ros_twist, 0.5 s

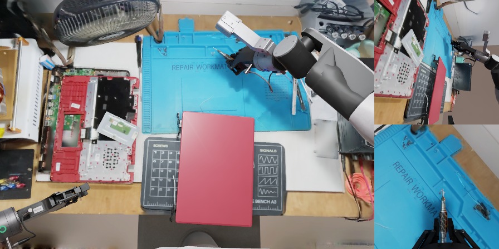R 547 -61 50, 30 39 -87, 80 -60 1, 14. L 183 289 151, 43 -80 -42, 20 -38 91, 33. Camera 163 52 987, 21 1 -98, 2 -100 0

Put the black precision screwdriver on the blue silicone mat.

right_twist: {linear: {x: -0.067, y: 0.077, z: -0.020}, angular: {x: 0.01, y: -0.01, z: 0.15}}
right_gripper: {position: 0.000}
left_twist: {linear: {x: 0.000, y: 0.000, z: 0.000}, angular: {x: 0.00, y: 0.00, z: 0.00}}
left_gripper: {position: 0.034}
